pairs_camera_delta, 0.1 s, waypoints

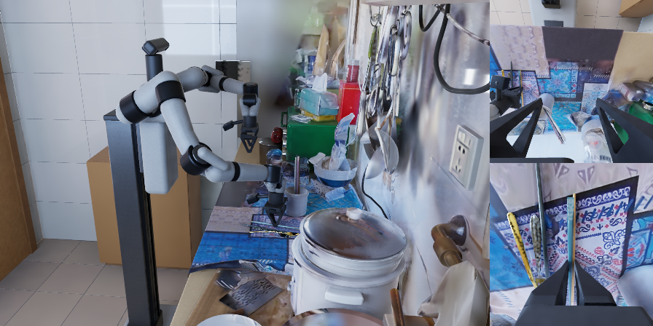R 115 227 1573, 0 94 34, 32 -33 89, 10. L 21 -67 1744, 1 94 34, 8 -34 94, 89. Camera 765, 0 -94 -34

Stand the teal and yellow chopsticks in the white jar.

R: position x=+4 y=-54 z=-7 rotation rx=+5.6 ry=+3.6 rz=+5.4 grip=-10 | L: position x=+1 y=-1 z=+2 grip=-1
